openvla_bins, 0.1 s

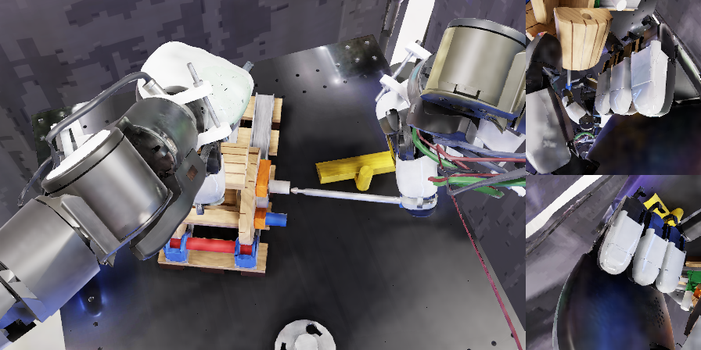R 161 27 660, -26 81 52, -9 52 -85, 11, tips 33 88 68, 33 51 73, 25 75 6, 39 75 -6, 52 74 -22. L -53 -16 624, 25 48 84, 9 -87 48, 45, tips 22 -104 71, 21 -32 73, 23 -72 9, 39 -70 -3, 56 -67 -12. Camera 698, 0 -49 -87

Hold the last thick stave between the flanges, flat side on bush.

128 128 128 128 128 128 0 128 128 128 128 128 128 128 128 128 128 128 128 128 128 128 128 129 129 128 128 128 0 128 128 128 128 128 128 128 128 128 128 128 128 128 128 128
